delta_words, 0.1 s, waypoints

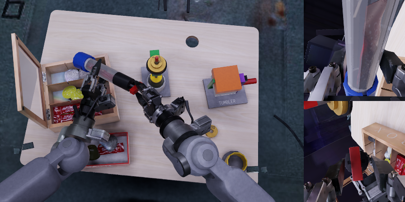R -43 947 321, -52 46 72, 4 86 -51, 42. L -155 997 416, 25 6 97, 32 94 -14, 40. Camera 1165, 0 96 29, 100 0 0

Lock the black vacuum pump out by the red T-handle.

R left 1 away 1 tipaway 0 close 42 L right 0 tipaway 0 close 40
